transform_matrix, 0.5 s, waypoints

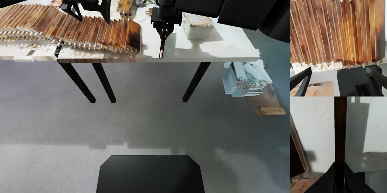R 684 -46 55, 14 -1 -99, -15 -99 -1, 14. L 684 208 124, 24 -3 -97, -15 -99 -1, 99. Base. Camera 219 27 382, 50 0 -87, 0 -100 0
right matrix: 0.978 -0.149 0.143 0.684 -0.149 -0.989 -0.013 -0.046 0.144 -0.009 -0.990 0.055; gripper: 0.014
left matrix: 0.961 -0.146 0.235 0.684 -0.143 -0.989 -0.027 0.208 0.237 -0.008 -0.972 0.124; gripper: 0.099
base: 0.000 0.000 0.000

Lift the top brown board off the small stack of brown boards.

right matrix: 0.978 -0.163 0.131 0.686 -0.161 -0.987 -0.022 -0.050 0.133 0.001 -0.991 0.117; gripper: 0.000
left matrix: 0.962 -0.139 0.236 0.684 -0.136 -0.990 -0.029 0.209 0.238 -0.004 -0.971 0.124
